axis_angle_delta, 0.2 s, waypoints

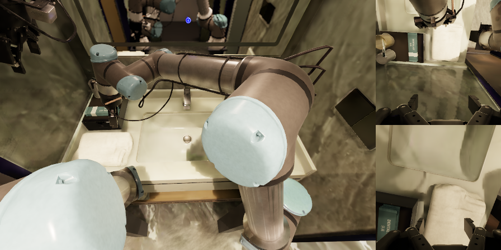R 346 292 186, -5 21 -98, -98 -21 0, 72. L 315 422 486, 0 34 -94, -100 -6 -2, 88. Camera -113 4 751, 60 -5 -80, -5 -100 2

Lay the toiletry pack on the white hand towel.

right position: 0.2 0.1 0.4; rotation: 0.68 -0.03 -0.73 1.2; gripper: 7.2
left position: 0.2 -0.1 1.4; rotation: 0.54 0.24 -0.80 1.8
